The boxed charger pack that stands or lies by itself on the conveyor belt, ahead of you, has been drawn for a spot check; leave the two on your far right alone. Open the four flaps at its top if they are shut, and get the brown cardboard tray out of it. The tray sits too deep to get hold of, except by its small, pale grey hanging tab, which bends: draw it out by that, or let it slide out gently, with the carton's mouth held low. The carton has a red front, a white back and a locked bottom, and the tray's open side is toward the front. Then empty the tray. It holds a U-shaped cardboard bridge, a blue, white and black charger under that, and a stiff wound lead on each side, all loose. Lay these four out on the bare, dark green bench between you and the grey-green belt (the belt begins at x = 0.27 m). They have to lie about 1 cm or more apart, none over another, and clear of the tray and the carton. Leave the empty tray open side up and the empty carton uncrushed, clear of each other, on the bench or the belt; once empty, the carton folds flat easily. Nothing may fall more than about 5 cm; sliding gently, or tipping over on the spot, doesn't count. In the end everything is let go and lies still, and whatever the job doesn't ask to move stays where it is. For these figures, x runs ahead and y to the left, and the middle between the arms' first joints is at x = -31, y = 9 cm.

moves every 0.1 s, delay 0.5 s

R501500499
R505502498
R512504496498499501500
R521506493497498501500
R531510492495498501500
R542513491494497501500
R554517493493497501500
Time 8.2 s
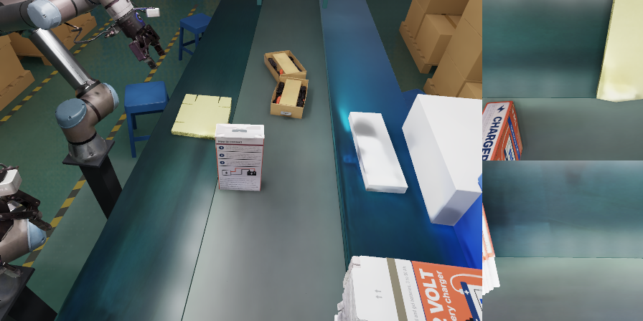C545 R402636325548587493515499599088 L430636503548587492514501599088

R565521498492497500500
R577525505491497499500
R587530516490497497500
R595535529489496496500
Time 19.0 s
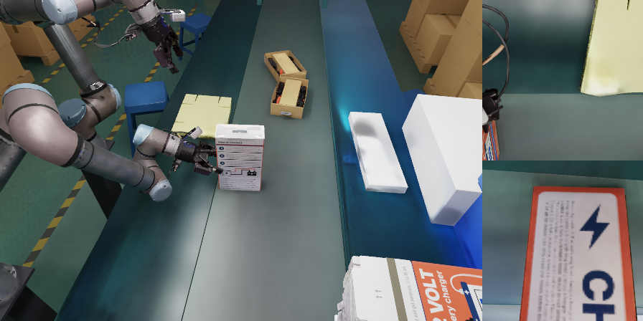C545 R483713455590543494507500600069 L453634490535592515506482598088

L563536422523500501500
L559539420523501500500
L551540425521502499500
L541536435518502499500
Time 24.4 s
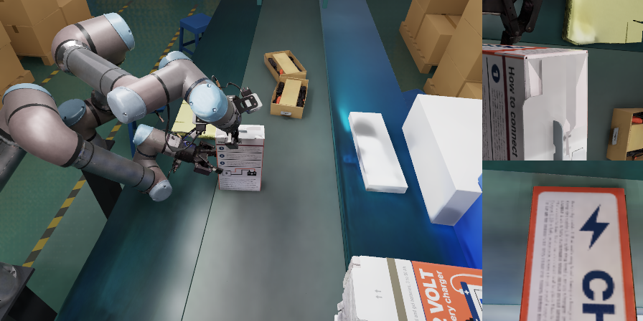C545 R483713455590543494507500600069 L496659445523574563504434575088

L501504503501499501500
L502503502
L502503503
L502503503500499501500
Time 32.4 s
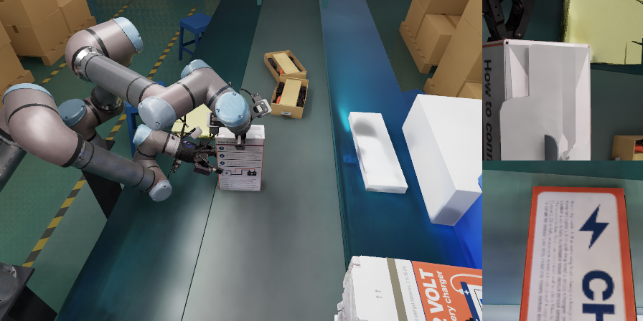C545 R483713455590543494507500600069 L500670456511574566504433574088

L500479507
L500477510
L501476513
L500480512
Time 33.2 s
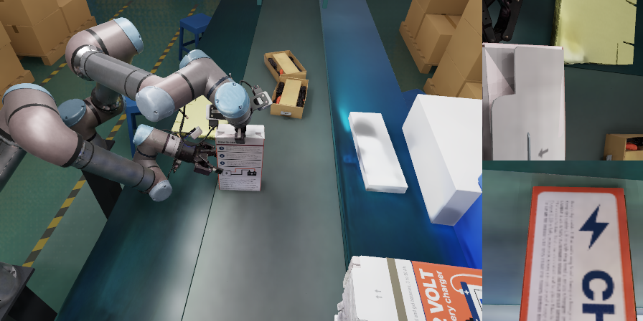C545 R483713455590543494507500600069 L500662457511574566504433574088

L500497502
L500497502
L500498501
hold
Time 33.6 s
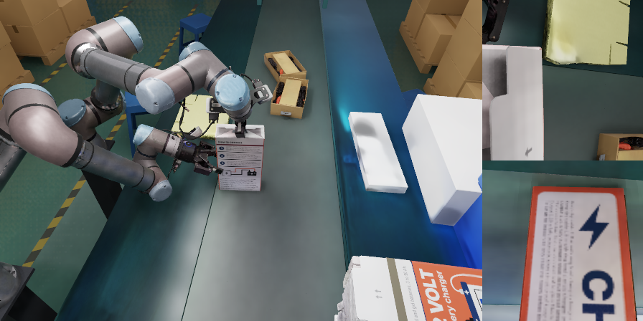C545 R483713455590543494507500600069 L500659459511574566504433574088

hold
hold
hold
hold
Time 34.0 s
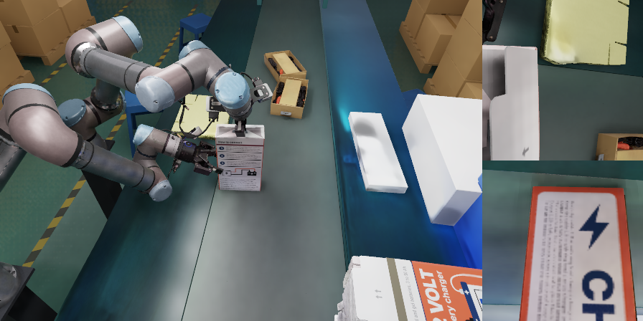C545 R483713455590543494507500600069 L500658459511574566504433574088

L499499505497500500500
L499497510494500500500
L498495515491500501500
L497494519489500501500
L497493521488500501500
L497494518490500501500
L498497519489500501500
L499499519487500501500
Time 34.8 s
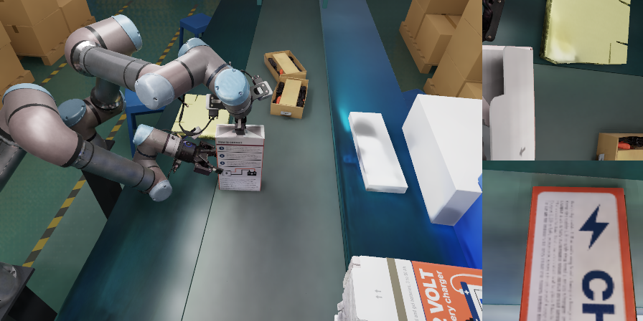C545 R483713455590543494507500600069 L500658461511576564504435576088

L500501521485500501500
L500502521485500500500
L500505522484500500500
L501507521484500500500
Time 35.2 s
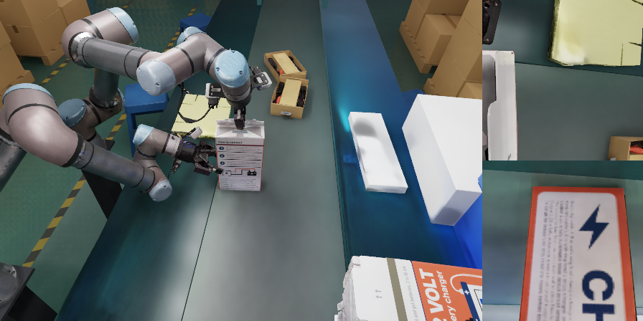C545 R483713455590543494507500600069 L499656465510582557505442582088

L501509521484500501500
L501510521483500501500
L500513520484500501500
L500515519484500501500
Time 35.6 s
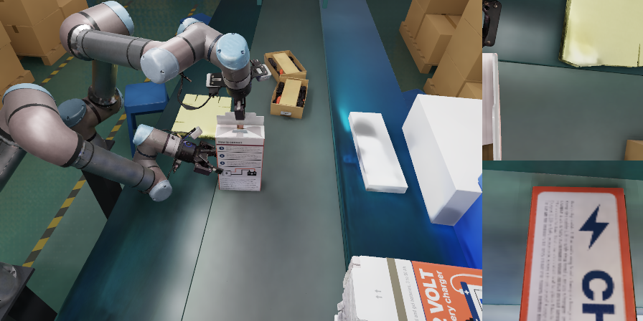C545 R483713455590543494507500600069 L499656470509588547505453588088

L500516518484500500500
L500517517484500500500
L500515514487500500500
L499516512487500500500
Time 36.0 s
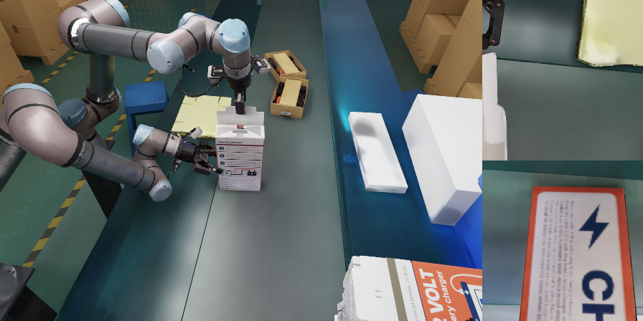C545 R483713455590543494507500600069 L500658475508593535505465594088

L498518510488500501500
L498519509487500501500
L498520509487500501500
L498519508488500501500
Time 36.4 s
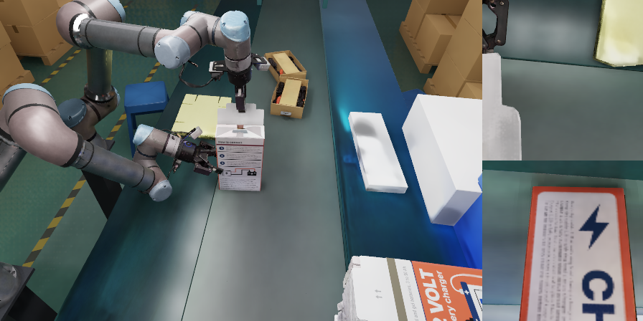C545 R483713455590543494507500600069 L500662480508597522505477597088

L498516507490500500500
L498512501490500500500
L498508495490500500500
L498505491489500500500
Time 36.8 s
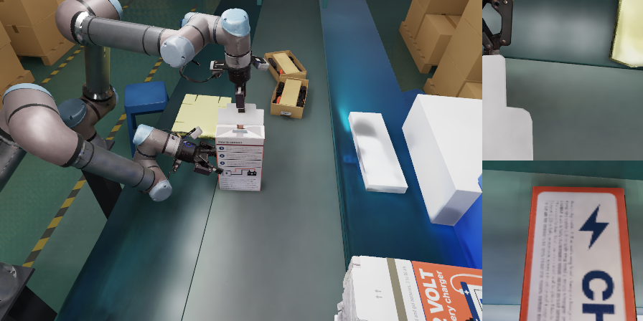C545 R483713455590543494507500600069 L499666482507599512505488599088

L498503488489500501500
L498502488490500501500
L498501488490500501500
L498501490492500500500
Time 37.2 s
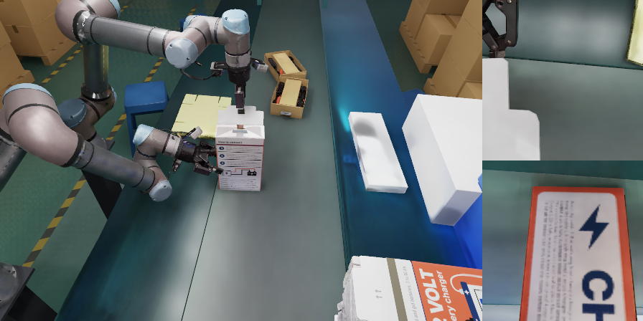C545 R483713455590543494507500600069 L499669484507600503505496600088

L498501491492500500500
L499501492493500500500
L499501492494500500500
L499501492494500500500
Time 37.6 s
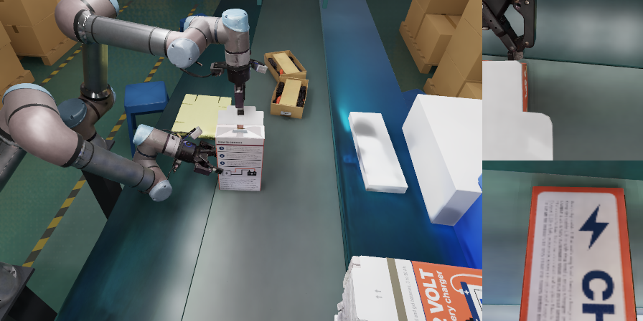C545 R483713455590543494507500600069 L499669481506600495505505600088

L499501493495500500500
L499501493495500500500
L499501494495500501500
L499501495496500501500
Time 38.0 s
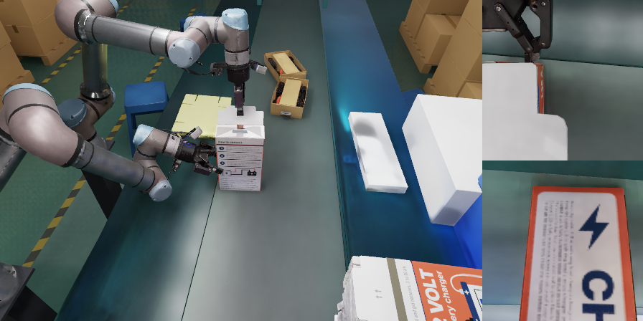C545 R483713455590543494507500600069 L498670479506599488505511599088

L499501495496500501500
L499502495496500500500
L500502495496500500500
L499502495496500500500
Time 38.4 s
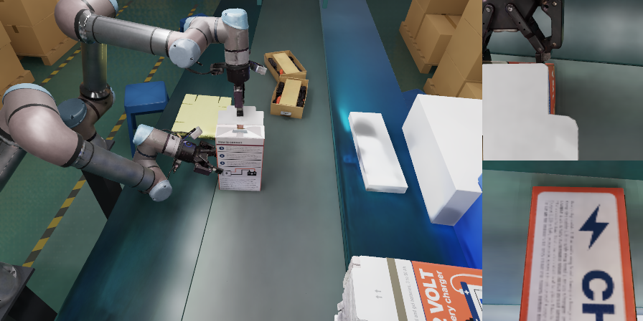C545 R483713455590543494507500600069 L498670477506599484505515599088

L499502495496500500500
L499501495497500500500
L499501495497500500500
L499501495497500500500
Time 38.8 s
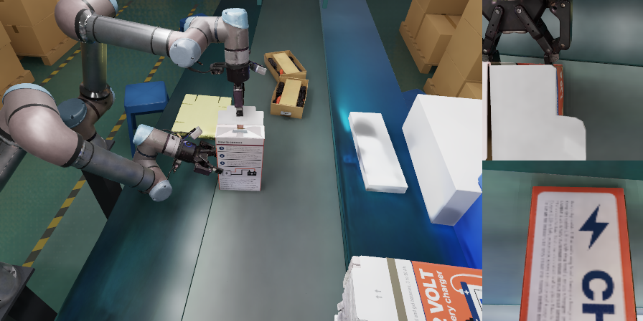C545 R483713455590543494507500600069 L498669476506598481505519598088

L499501496
L500501498
hold
hold
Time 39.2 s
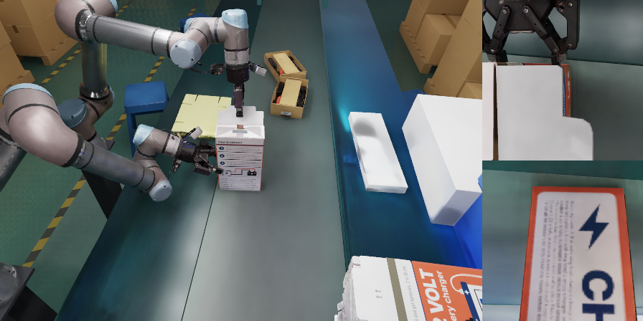C545 R483713455590543494507500600069 L498670475506597478505521598088

hold
hold
hold
hold
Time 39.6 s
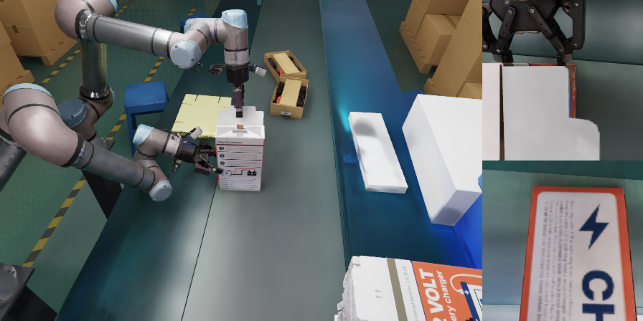C545 R483713455590543494507500600069 L497670474506597477505523597088

L495502500501500501500
L491504500502500501500
L488505500503500502500
L486504500503501502500
L486504500504501502500
L486504500504501502500
L488503500503500501500
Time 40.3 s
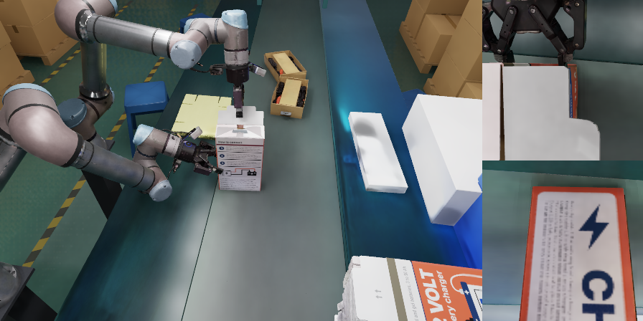C545 R483713455590543494507500600069 L497670474505597476505523597088

L489503500
L490503500
L491503500501500500500
L493503500
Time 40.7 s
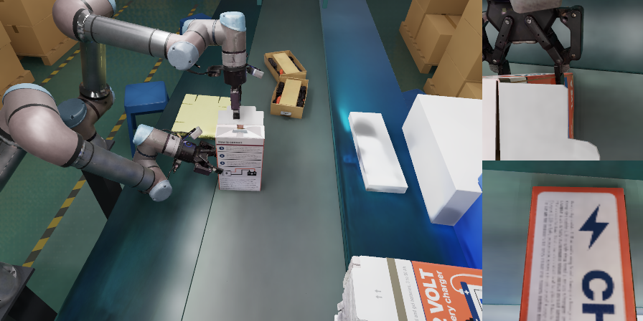C545 R483713455590543494507500600069 L494672474504598479505521598088

L493503500
L494502500501500500500
L494502500
L495502500
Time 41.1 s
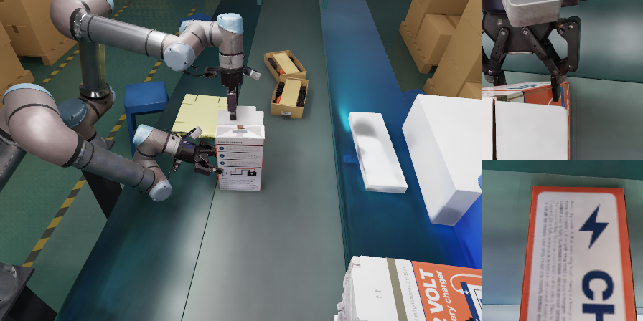C545 R483713455590543494507500600069 L491673475503598481505519598088

L495501499
L496501499501500500500
L496501499
L496501500
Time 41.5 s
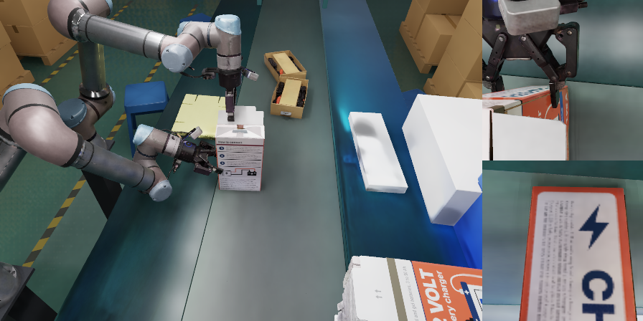C545 R483713455590543494507500600069 L490674475503598481505519598088

L496501500
L496501500
L496501500
L497501499501500500500
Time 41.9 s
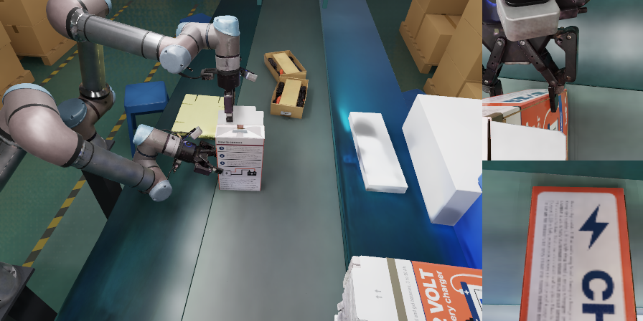C545 R483713455590543494507500600069 L489674475503598482505518598088

L497501499
L497501499
L497500499
L498500500
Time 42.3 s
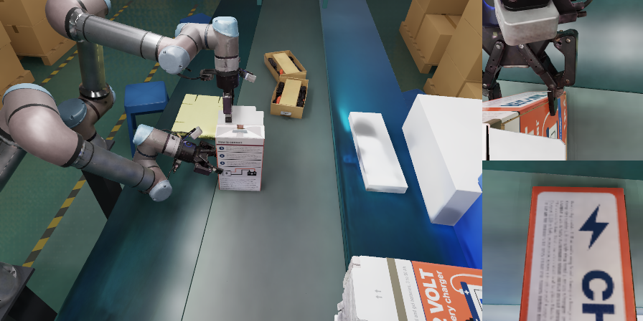C545 R483713455590543494507500600069 L488675475503598482505518598088

hold
hold
hold
hold
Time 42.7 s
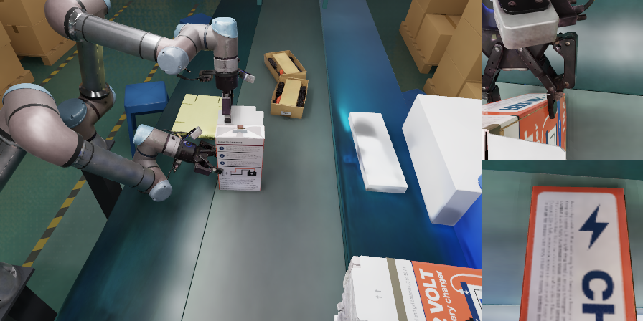C545 R483713455590543494507500600069 L487675475503598482505518598088

hold
L500500499
L500501499
L500502500
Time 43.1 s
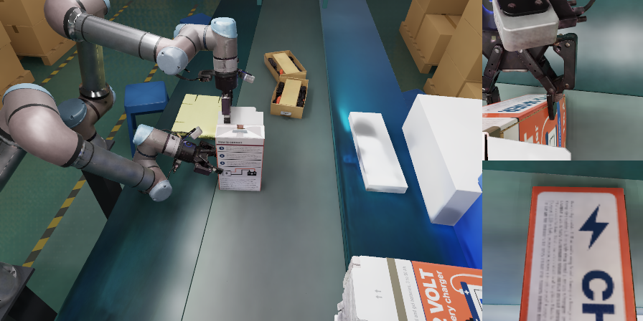C545 R483713455590543494507500600069 L487675475503598482505517598088

L500502500
L500503500
L500504500
L500500500
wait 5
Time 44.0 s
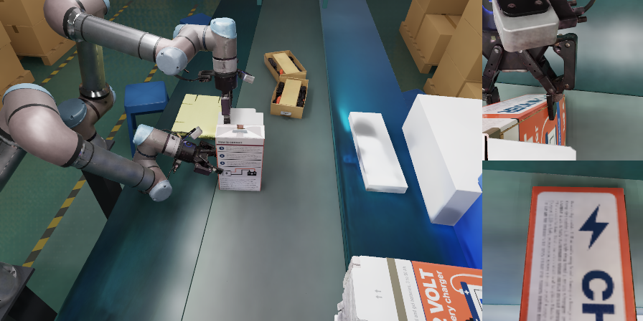C545 R483713455590543494507500600069 L487676475503598483505517598088

hold
hold
hold
hold
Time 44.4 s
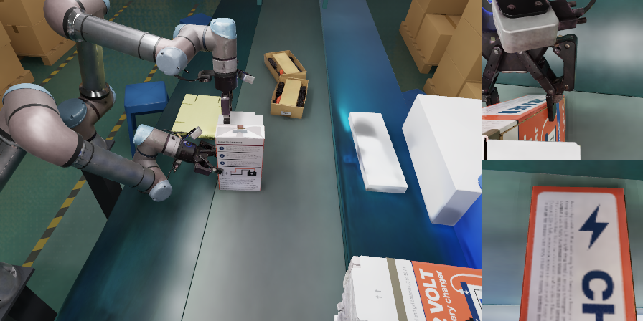C545 R483713455590543494507500600069 L487676475503598483505517598088

L504500498
L508499495501500501500
L511499493
L513499491502500502500
L510501492
L507503494
L504505496
L502506498
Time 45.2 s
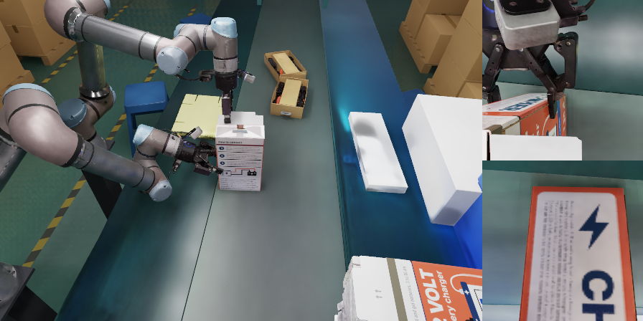C545 R483713455590543494507500600069 L488675474502598483505517598088

L501507499
L501507499
L500507497
L500506495
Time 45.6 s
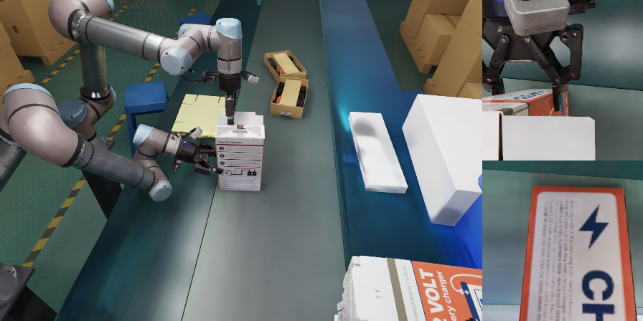C545 R483713455590543494507500600069 L490675472501599484505516599088

L500504493
L500503492
L500498493503500500500
L499495495505500500500
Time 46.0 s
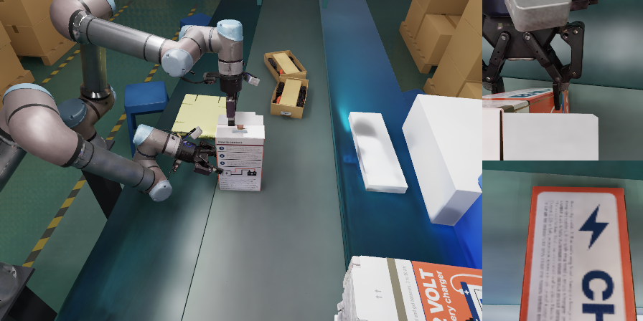C545 R483713455590543494507500600069 L490676472501599484505516599088

L499491496507500500500
L500487498508500500500
L500485498509500500500
L500483497510500500500
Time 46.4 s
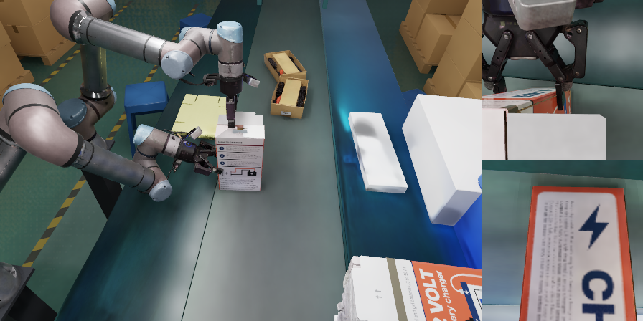C545 R483713455590543494507500600069 L490677471501599484505516599088

L500482495512500500500
L499481494514500500500
L499479489514500500500
L499478485514500500500
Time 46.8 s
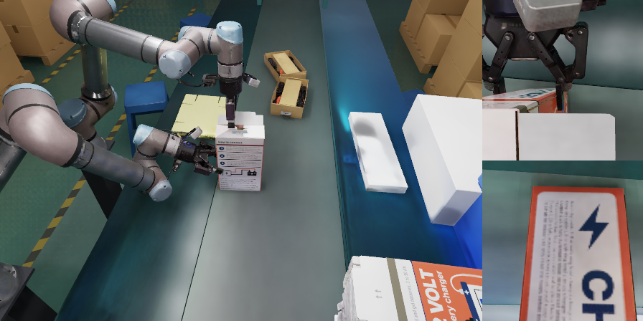C545 R483713455590543494507500600069 L490674470501600490505510599088

L499482480511500500500
L499487477508501500500
L499492475505501500500
L498495474
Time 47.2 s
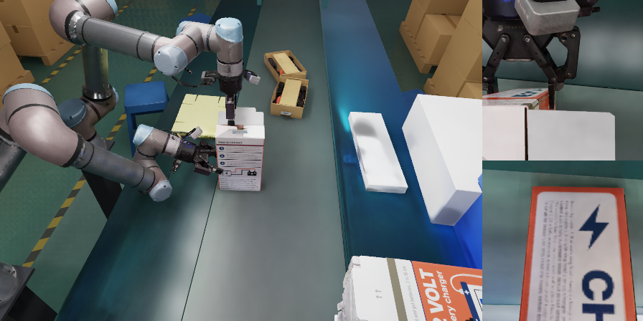C545 R483713455590543494507500600069 L490670469502600500505500600088

L498498473
L498498474
L499497477
L502499489500500499500
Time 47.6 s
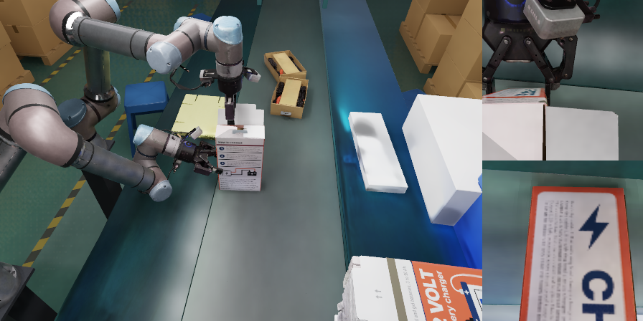C545 R483713455590543494507500600069 L490665465502600509505491599088

L504500500
L506501510499500498500
L508501516498500497500
L509501520498500497500
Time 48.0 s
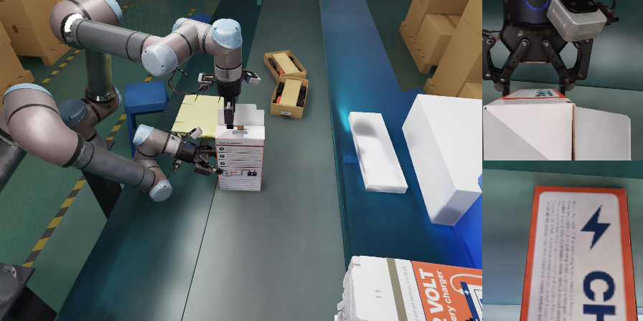C545 R483713455590543494507500600069 L490664458502599510506490599088

L508500520497500497500
L507499519497500498500
L505500516
L505501514498500498500
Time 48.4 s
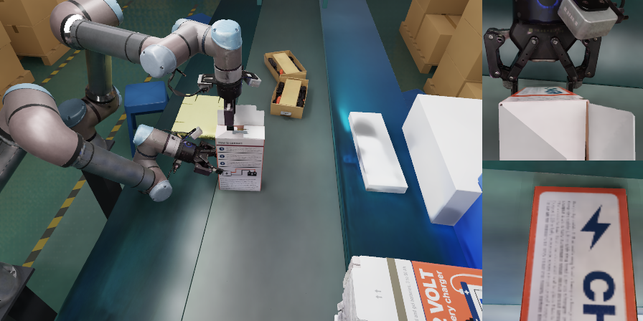C545 R483713455590543494507500600069 L491665458503599510506490599088

L504503513498500498500
L504504512497500498500
L503505511497500498500
L503505510497500498500
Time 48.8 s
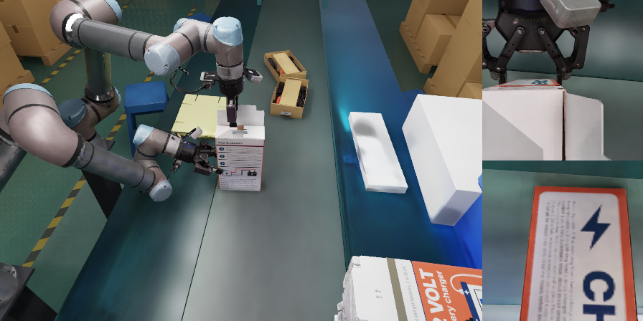C545 R483713455590543494507500600069 L493665463505600507506492600088

L503504509498500498500
L503504508
L502503508498500498500
L502503507
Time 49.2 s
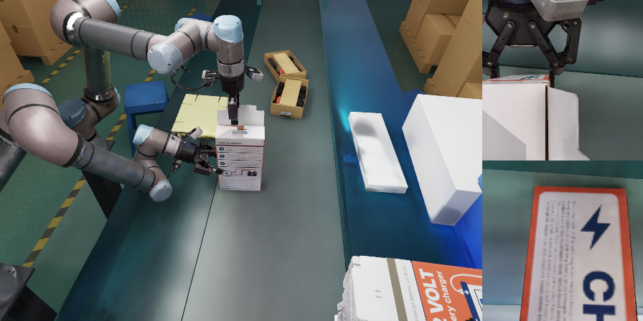C545 R483713455590543494507500600069 L494665466506600506505494600088

L502503507
L501502506
L501502505498500499500
L501502505
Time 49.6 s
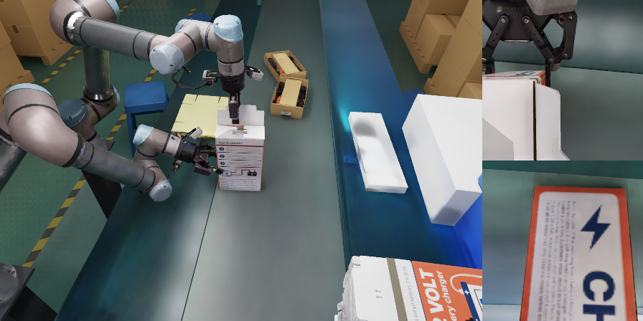C545 R483713455590543494507500600069 L495667468508600504505496600088

L501502504
L501501504
L501501504
L501501504499500499500
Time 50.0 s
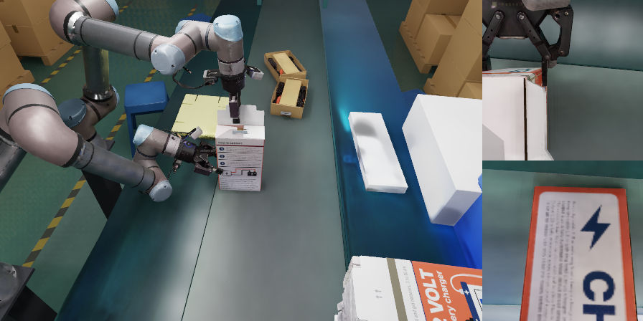C545 R483713455590543494507500600069 L495667469508600503505497600088

L501501504
L501501504
L501501504
L501502504499500499500
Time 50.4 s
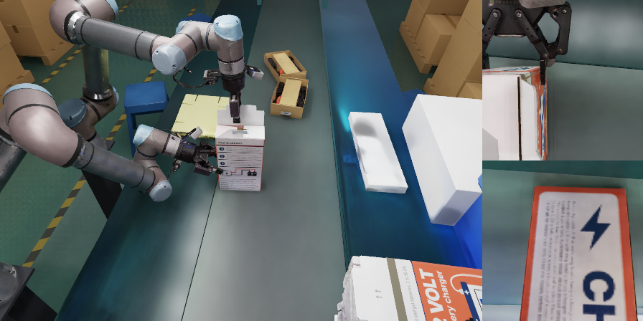C545 R483713455590543494507500600069 L495668470509600502505498600088

L501502504
L500501504
L500500503
hold
